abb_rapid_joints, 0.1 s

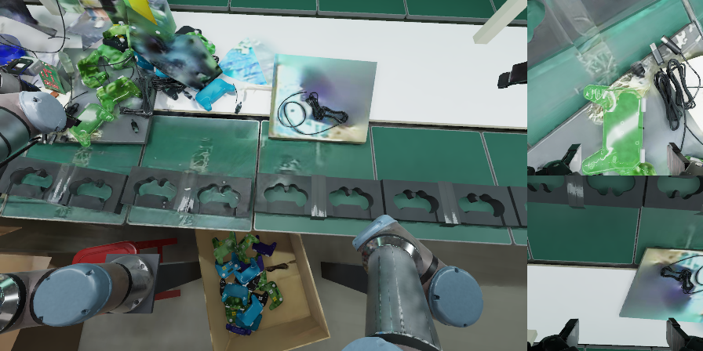R joints 44 -128 111 -94 -70 -41, 373 -458 1180, 50 0 -87, 1 100 0, 88. L joints 97 -91 123 -139 -90 46, 478 593 914, 29 3 -96, 59 78 20, 87. Camera 78 4 1507, 33 0 -94, 1 -100 1
T_ROB_R: MoveAbsJ [44.4,-127.5,110.5,-94.4,-69.7,-40.7], vmax, fine, tool0;
T_ROB_R: g_MoveTo 87.6;
T_ROB_L: MoveAbsJ [97.0,-90.9,123.0,-138.8,-89.9,46.2], vmax, fine, tool0;
T_ROB_L: g_MoveTo 87.0;

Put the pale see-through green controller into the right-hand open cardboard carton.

T_ROB_L: MoveAbsJ [97.5,-90.3,123.5,-139.9,-90.1,47.3], vmax, fine, tool0;
T_ROB_L: g_MoveTo 87.6;
